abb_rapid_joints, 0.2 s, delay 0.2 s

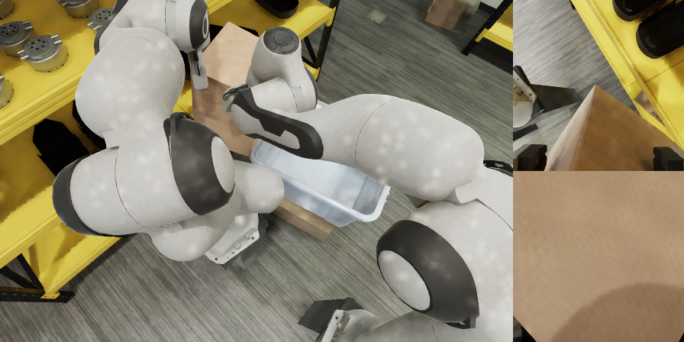R joints 55 15 16 -109 -1 140 49, 229 380 725, 5 29 -96, 92 -40 -7, 76. L joints 28 -38 27 -150 20 108 -59, 173 548 756, -9 -3 -100, 55 83 -7, 76. Camera -146 26 1377, 31 29 -91, 68 -73 0
T_ROB_R: MoveAbsJ [54.9,15.0,15.8,-108.9,-1.4,140.4,49.4], vmax, fine, tool0;
T_ROB_R: g_MoveTo 76.2;
T_ROB_L: MoveAbsJ [28.3,-38.1,26.8,-149.5,19.8,108.5,-59.5], vmax, fine, tool0;
T_ROB_L: g_MoveTo 75.9;

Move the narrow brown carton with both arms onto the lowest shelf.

T_ROB_R: MoveAbsJ [54.1,25.8,20.5,-101.5,12.9,137.0,48.2], vmax, fine, tool0;
T_ROB_R: g_MoveTo 75.9;
T_ROB_L: MoveAbsJ [28.2,-25.5,28.3,-148.3,25.6,103.8,-56.7], vmax, fine, tool0;
T_ROB_L: g_MoveTo 75.5;
